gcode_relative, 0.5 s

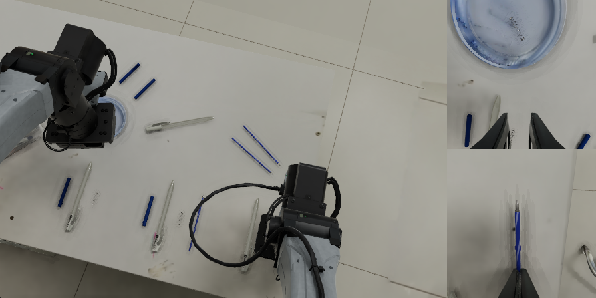R 250 -185 19, 9 0 -100, -1 -100 0, 2. L 341 174 73, 0 0 -100, 24 -97 0, 17. Camera 134 -104 812, 31 7 -95, 22 -97 0

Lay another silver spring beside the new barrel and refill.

T1 G91 G1 X-0.2 Y-1.0 Z-0.1 A-0.4 B-0.2 C0.0 S0.0
T2 G91 G1 X36.7 Y5.8 Z-9.5 A0.1 B0.0 C10.8 S18.3
